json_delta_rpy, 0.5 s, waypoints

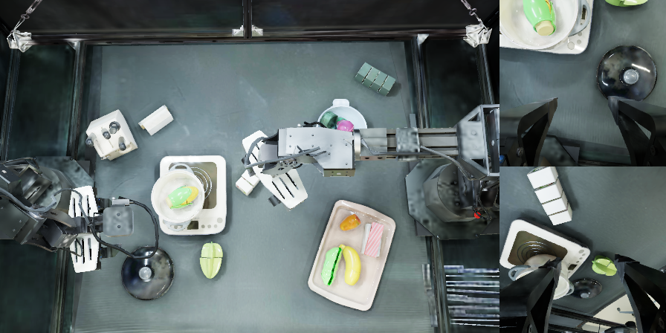R -1 -27 169, -9 13 -99, -84 -55 0, 53. L -84 267 146, 3 -34 -94, -99 -12 1, 53. Camera -155 -1 994, 23 0 -97, -1 -100 0

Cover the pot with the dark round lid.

{"right": {"position": {"x": 4.3, "y": -57.6, "z": 4.1}, "rotation": {"roll": -0.9, "pitch": -0.9, "yaw": 2.4}, "grip": 0.88}, "left": {"position": {"x": -58.2, "y": -7.3, "z": -35.0}, "rotation": {"roll": -0.2, "pitch": -0.8, "yaw": -0.6}, "grip": 0.85}}
